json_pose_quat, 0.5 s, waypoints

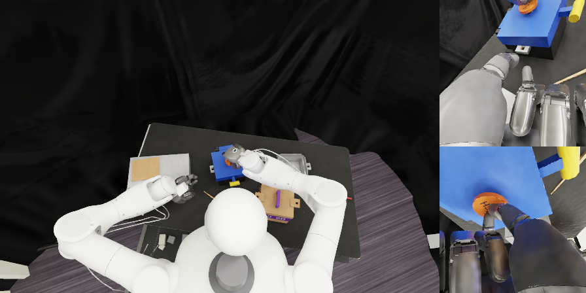R 532 -5 144, 16 8 -98, -87 -46 -18, 0, tips -34 -96 194, -35 -100 193, -23 -72 106, -6 -78 95, 15 -80 89. L 423 155 169, 60 -77 -24, -38 -1 -93, 15, tips -42 86 196, -40 110 196, -18 76 104, 0 81 93, 21 83 87. Camera 10 32 1243, 48 1 -88, 2 -100 0
{"right": {"position": [0.532, -0.005, 0.144], "rotation": [0.075, -0.853, 0.514, -0.051], "gripper": 0.000, "thumb": [-0.034, -0.096, 0.194], "index": [-0.035, -0.100, 0.193], "middle": [-0.023, -0.072, 0.106], "ring": [-0.006, -0.078, 0.095], "little": [0.015, -0.080, 0.089]}, "left": {"position": [0.423, 0.155, 0.169], "rotation": [0.108, -0.366, 0.697, -0.607], "gripper": 0.015, "thumb": [-0.042, 0.086, 0.196], "index": [-0.040, 0.110, 0.196], "middle": [-0.018, 0.076, 0.104], "ring": [0.000, 0.081, 0.093], "little": [0.021, 0.083, 0.087]}}

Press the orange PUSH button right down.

{"right": {"position": [0.531, -0.005, 0.134], "rotation": [0.075, -0.853, 0.514, -0.048]}, "left": {"gripper": 0.017, "thumb": [-0.041, 0.087, 0.196]}}
